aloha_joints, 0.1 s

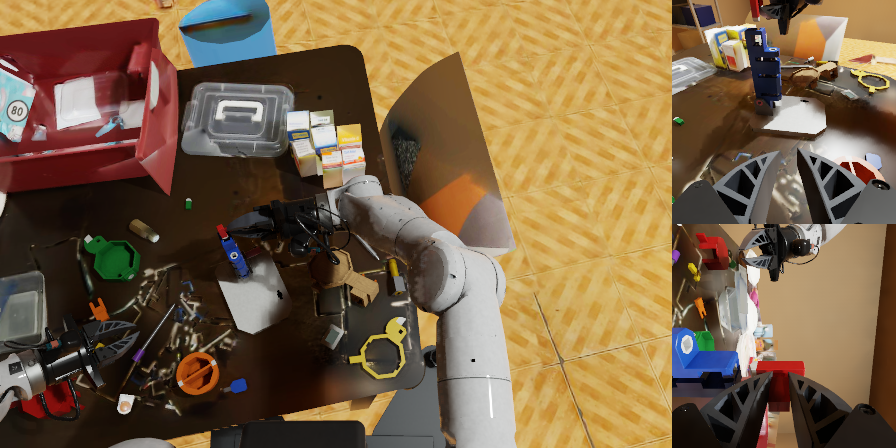R joints -3 -89 -58 -49 -15 -44 -67, 456 168 244, -19 98 -1, 2 1 100, 13. L joints 54 21 -2 -102 -67 -35 -45, 263 364 177, 50 -71 -50, -82 -57 0, 23. Camera 69 -40 1194, 38 2 -92, 1 -100 -1
[0.946, 0.359, -0.036, -1.777, -1.175, -0.612, -0.789, 0.26, -0.057, -1.545, -1.013, -0.859, -0.268, -0.765, -1.170, 0.15]

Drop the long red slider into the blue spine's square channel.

[0.946, 0.359, -0.036, -1.777, -1.175, -0.612, -0.789, 0.26, -0.073, -1.554, -1.015, -0.829, -0.281, -0.781, -1.188, 0.11]
